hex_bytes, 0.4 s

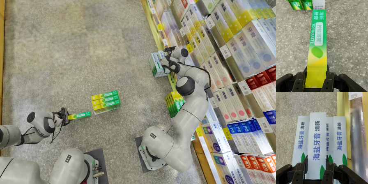R 406 1123 737, -13 92 37, 95 2 30, 38. L -431 1255 174, 36 93 11, 28 1 -96, 38. Camera 1317, 12 94 33, 99 -13 0

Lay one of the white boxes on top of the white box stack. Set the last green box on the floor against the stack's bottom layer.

8428718177D780587AFFF8277FC8327FB7CF7E6FFF
